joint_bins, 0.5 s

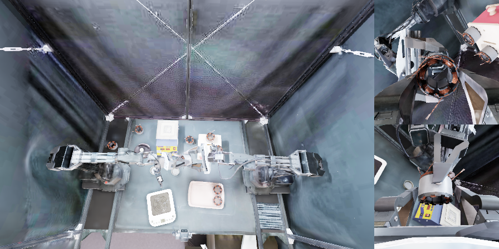R joints -7 -18 31 1 8 135, 38 -4 310, 9 92 -38, 73 20 65, 64. L joints 4 -17 32 -2 6 126, 35 6 312, 6 -93 -36, 55 33 -77, 57. Camera -178 5 1151, 44 0 -90, 2 -100 1

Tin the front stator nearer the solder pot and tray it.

128 107 138 123 139 133 255 127 120 138 135 131 113 174
